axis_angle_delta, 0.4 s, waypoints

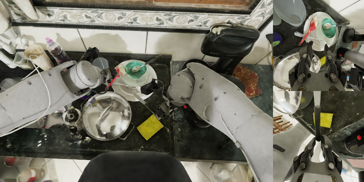R 349 -102 165, -23 26 -94, 62 -71 -34, 18. L 527 114 187, 51 -27 -82, 24 -87 44, 33. Camera 186 -9 804, 40 2 -92, 4 -100 0

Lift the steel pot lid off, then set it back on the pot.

right position: 0.0 0.0 0.0; gripper: 0.0
left position: -8.2 -1.8 2.0; rotation: 0.40 -0.01 -0.92 25.9; gripper: 3.4
